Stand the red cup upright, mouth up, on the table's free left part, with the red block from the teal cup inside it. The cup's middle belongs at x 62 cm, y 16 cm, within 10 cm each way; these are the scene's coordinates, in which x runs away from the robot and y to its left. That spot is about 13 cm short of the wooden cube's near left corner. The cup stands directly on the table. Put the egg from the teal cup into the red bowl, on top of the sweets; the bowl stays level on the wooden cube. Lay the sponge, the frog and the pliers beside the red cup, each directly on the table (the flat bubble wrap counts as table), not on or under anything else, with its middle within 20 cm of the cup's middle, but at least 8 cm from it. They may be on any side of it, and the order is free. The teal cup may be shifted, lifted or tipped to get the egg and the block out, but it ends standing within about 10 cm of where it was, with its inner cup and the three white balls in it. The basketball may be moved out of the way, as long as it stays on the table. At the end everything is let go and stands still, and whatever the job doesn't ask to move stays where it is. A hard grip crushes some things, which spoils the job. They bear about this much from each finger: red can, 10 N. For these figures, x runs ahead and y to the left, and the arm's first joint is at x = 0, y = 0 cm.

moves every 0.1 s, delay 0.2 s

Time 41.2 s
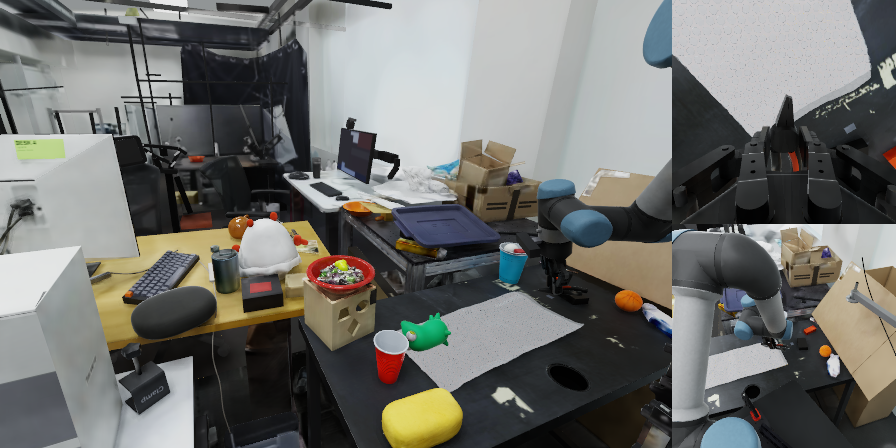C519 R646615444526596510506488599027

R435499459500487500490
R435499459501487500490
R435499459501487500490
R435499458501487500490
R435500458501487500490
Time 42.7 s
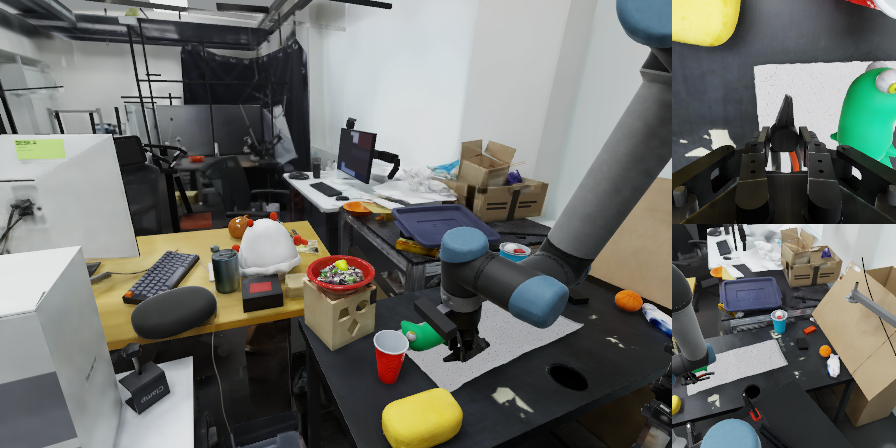C519 R564628393518596522455488589027

R488522496
R494510498500500500514
R497504499500500500513
R499499500501500500513
R499499500501500500507
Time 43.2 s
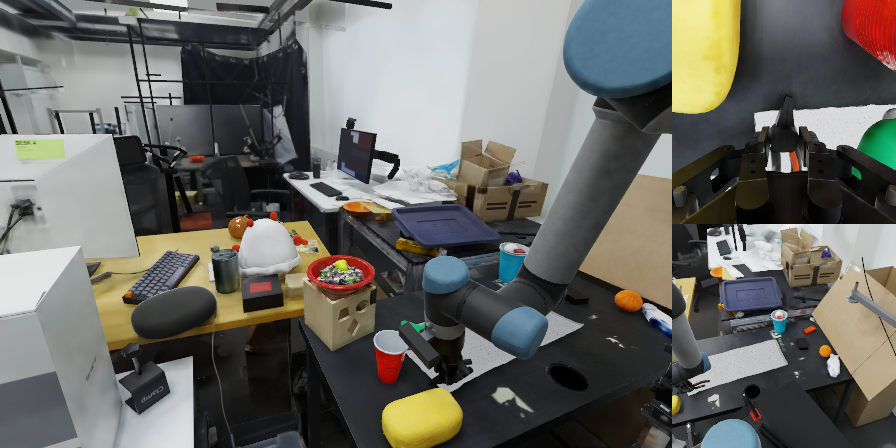C519 R560636391518596522455488589032

hold
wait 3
R500493500
R500485500
R500469500
R501458501
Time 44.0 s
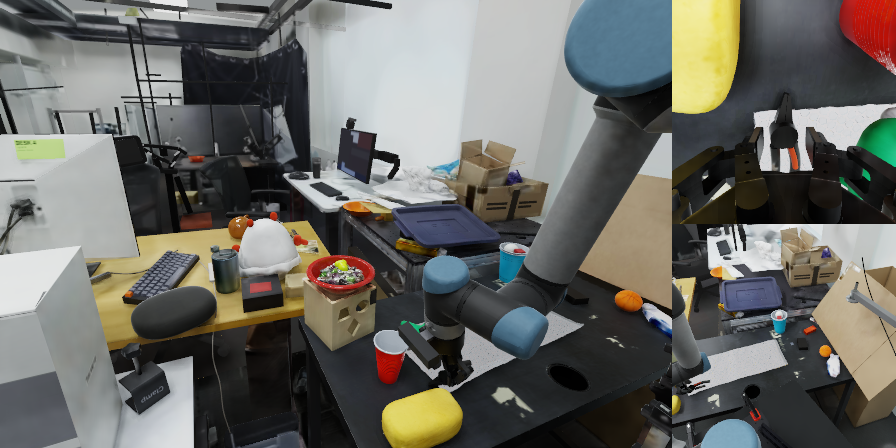C519 R560634391518596522455488589039

R510448513500507502500
R520446525500513503500
R535458543500524505500
R543472551501529505500
R549485558501533506500
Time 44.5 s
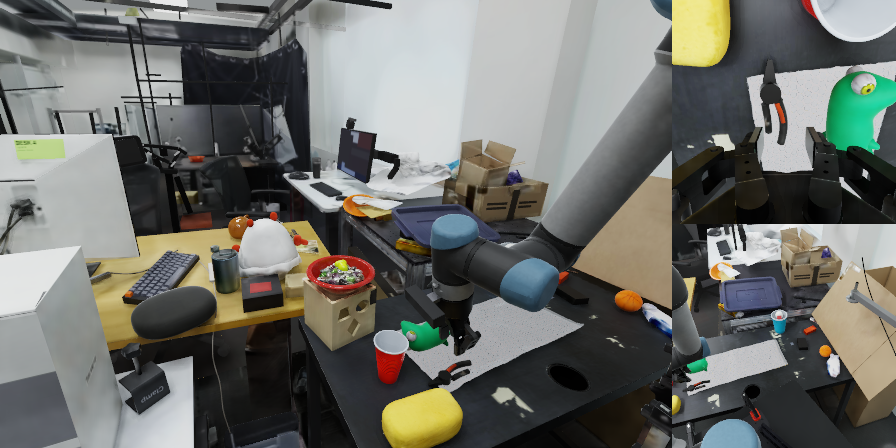C519 R566614398518596519468487594039

R548485558501532506500
R548485559501532506493
R548485559501533506493
R548485559501533506494
R548485559501533506500
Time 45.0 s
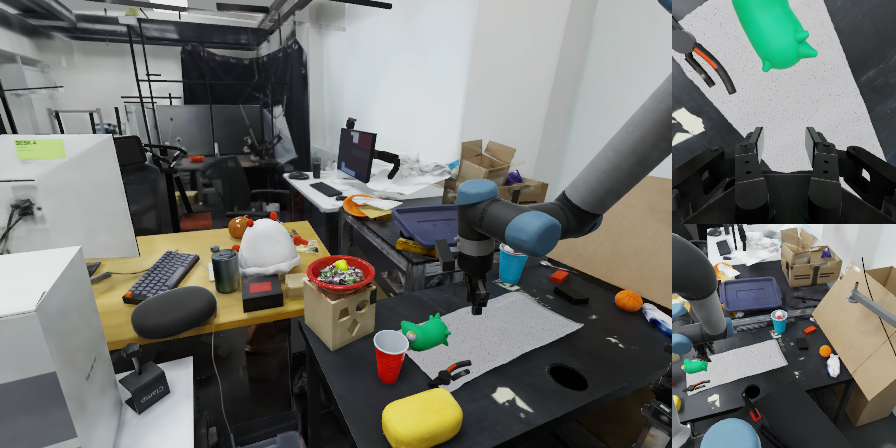C519 R587609423518598511519486597033

R548486559501532506500
R549487559500532506500
R549488559500532506500
R549488558500532506500
R548488557501532506500
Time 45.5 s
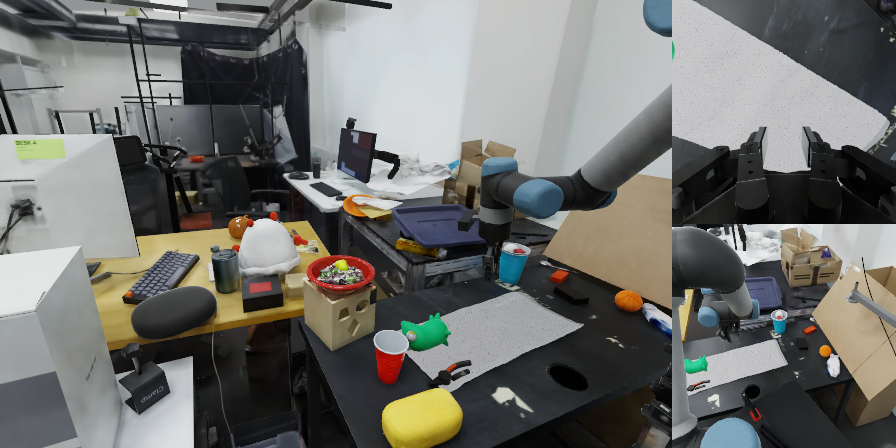C519 R609602449512599504565489576033

R549488558501532506500
R549490557500532505500
R551492557500531505500
R552495556500529505500
R553498556500527505500
